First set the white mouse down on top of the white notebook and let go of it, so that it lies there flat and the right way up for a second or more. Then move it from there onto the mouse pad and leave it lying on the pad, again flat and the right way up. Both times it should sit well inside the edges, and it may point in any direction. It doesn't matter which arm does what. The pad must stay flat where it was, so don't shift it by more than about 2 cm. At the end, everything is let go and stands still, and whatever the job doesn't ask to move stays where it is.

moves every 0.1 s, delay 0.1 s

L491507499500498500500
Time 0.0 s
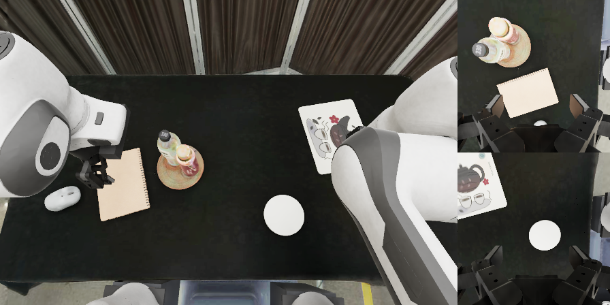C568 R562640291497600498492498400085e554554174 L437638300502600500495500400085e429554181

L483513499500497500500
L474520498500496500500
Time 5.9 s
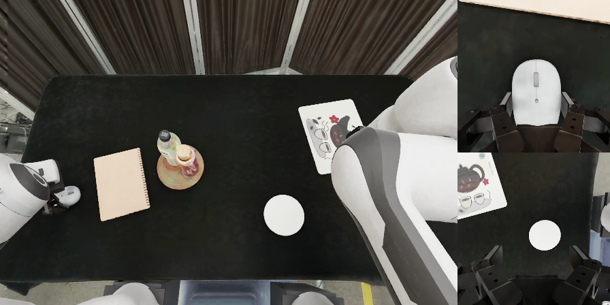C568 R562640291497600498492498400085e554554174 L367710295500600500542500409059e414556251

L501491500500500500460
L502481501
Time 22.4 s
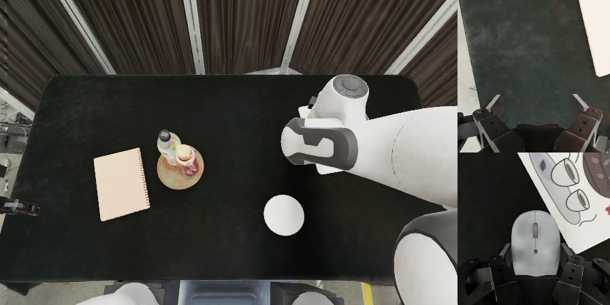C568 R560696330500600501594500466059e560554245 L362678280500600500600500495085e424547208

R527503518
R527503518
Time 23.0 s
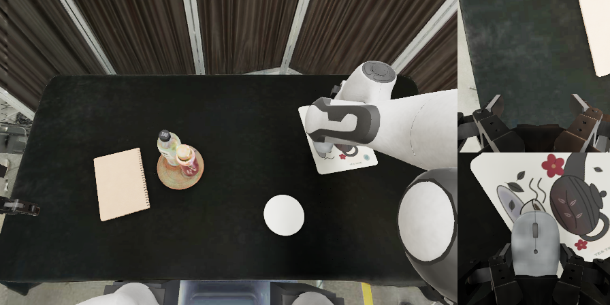C568 R579698342500600501594500466059e566560254 L362678280500600500600500495085e424547208

R525509517
R522508515
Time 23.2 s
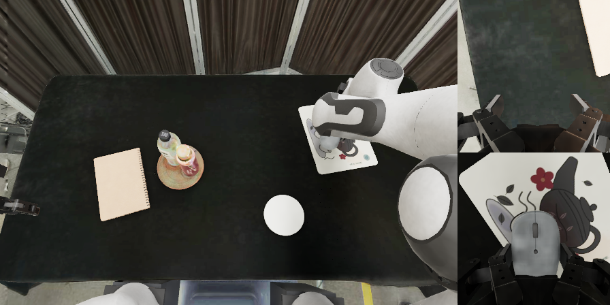C568 R585700345500600500594500466059e569562257 L362678280500600500600500495085e424547208

R516506511
R511507507
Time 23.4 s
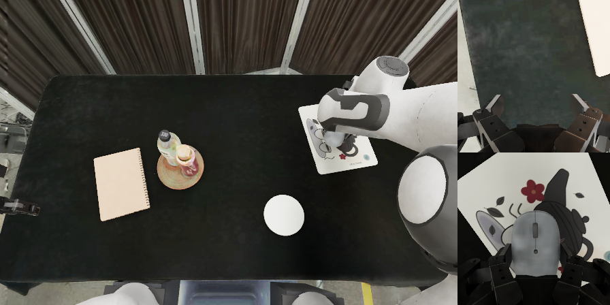C568 R589702348500600500594500466059e570565260 L362678280500600500600500495085e424547208

R508507506
R507508505
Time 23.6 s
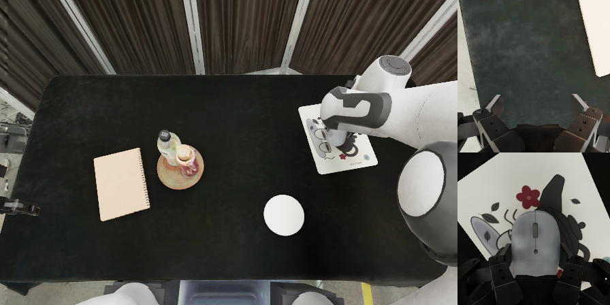C568 R591703349500600500594500466059e571566261 L362678280500600500600500495085e424547208

R507506505
R503502503
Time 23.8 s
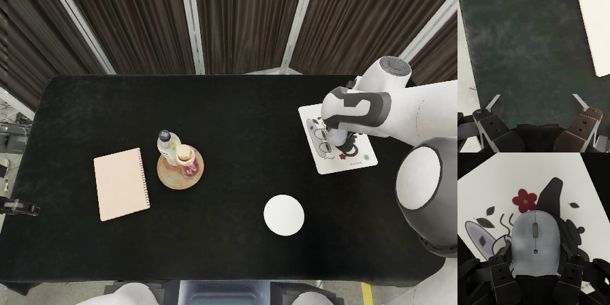C568 R593706350500600500594500466059e572568263 L362678280500600500600500495085e424547208

R501503502
R500505501
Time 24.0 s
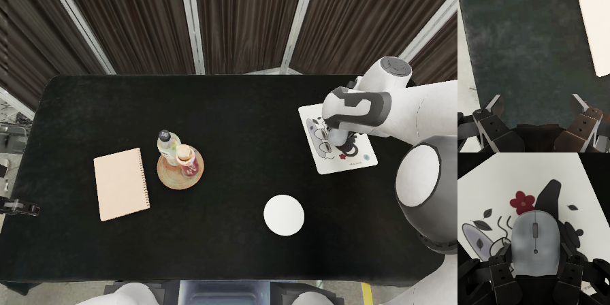C568 R593706350500600500594500466059e573568263 L362678280500600500600500495085e424547208

R501507501
R501507502
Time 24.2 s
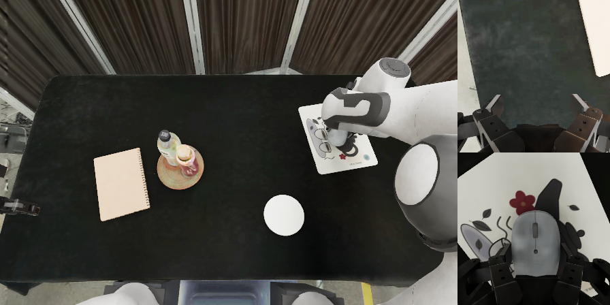C568 R593708350500600500594500466059e573569264 L362678280500600500600500495085e424547208

R502504502
R501502501
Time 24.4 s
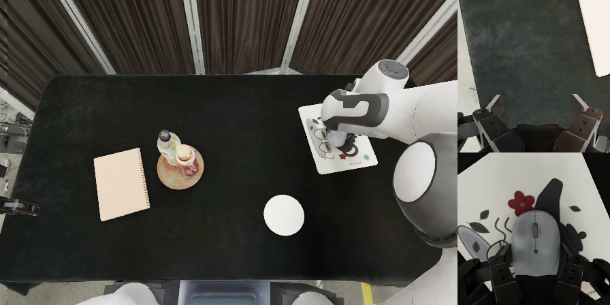C568 R594709350500600500594500466059e573570265 L362678280500600500600500495085e424547208

hold
hold
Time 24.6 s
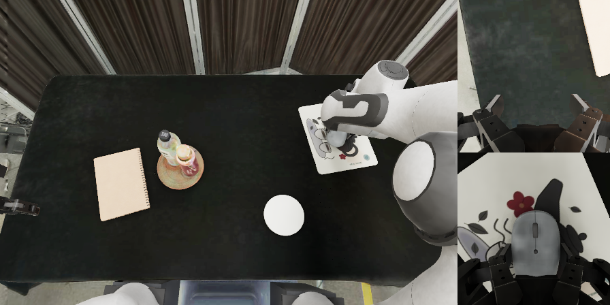C568 R594710350500600500594500466059e573570265 L362678280500600500600500495085e424547208

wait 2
R500498500500500500527
R500497500500500500527
